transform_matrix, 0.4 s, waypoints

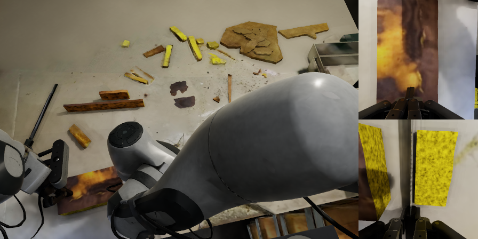R 251 104 15, -23 4 -97, 6 -100 -5, 17. L 310 325 57, -23 -19 -96, -97 -6 24, 0. Camera 147 21 772, 43 -8 -90, -19 -98 0
right matrix: 0.971 0.056 -0.233 0.251 0.066 -0.997 0.037 0.104 -0.230 -0.051 -0.972 0.015; gripper: 0.017
left matrix: 0.101 -0.969 -0.226 0.310 -0.980 -0.057 -0.190 0.325 0.171 0.241 -0.955 0.057; gripper: 0.000

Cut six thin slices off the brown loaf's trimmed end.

right matrix: 0.972 0.052 -0.231 0.251 0.062 -0.997 0.039 0.102 -0.228 -0.052 -0.972 0.021; gripper: 0.000
left matrix: 0.108 -0.968 -0.227 0.320 -0.974 -0.058 -0.217 0.319 0.197 0.245 -0.949 0.047
